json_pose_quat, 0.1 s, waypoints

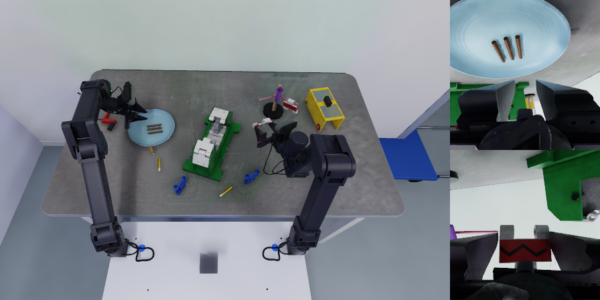R 442 -210 115, 83 54 -12, -52 84 17, 64. L 516 278 89, 19 -71 -68, 98 11 16, 27. Camera -166 -34 928, 52 -2 -85, -1 -100 2
{"right": {"position": [0.442, -0.210, 0.115], "rotation": [0.618, -0.148, 0.733, 0.242], "gripper": 0.064}, "left": {"position": [0.516, 0.278, 0.089], "rotation": [0.343, 0.634, 0.661, -0.208], "gripper": 0.027}}

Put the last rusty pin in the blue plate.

{"right": {"position": [0.466, -0.194, 0.114], "rotation": [0.611, -0.145, 0.741, 0.235], "gripper": 0.054}, "left": {"position": [0.516, 0.278, 0.090], "rotation": [0.344, 0.636, 0.659, -0.209], "gripper": 0.028}}
